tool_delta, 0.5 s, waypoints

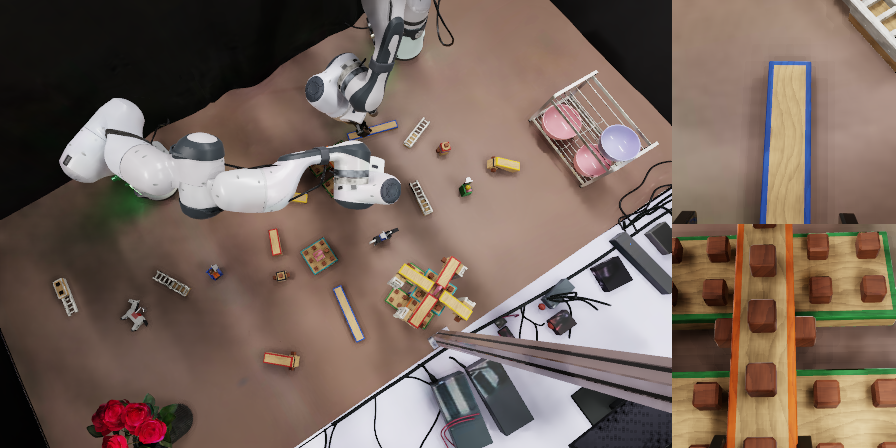R 39 1284 454, -30 87 40, 81 1 59, 32. L 101 1249 657, 47 87 16, 31 1 -95, 65. Camera 1329, 0 97 23, 100 0 0

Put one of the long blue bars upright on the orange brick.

R500500500500500500468 L543507559499499501499
